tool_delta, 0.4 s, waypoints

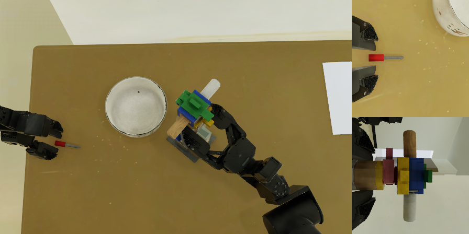R 36 957 268, -75 -26 61, 63 -1 77, 47. L -319 1139 247, 41 91 -7, -18 1 -98, 28. Camera 1156, 0 96 27, 100 0 0

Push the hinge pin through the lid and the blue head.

R501499499500500500455 L499500500500500500472
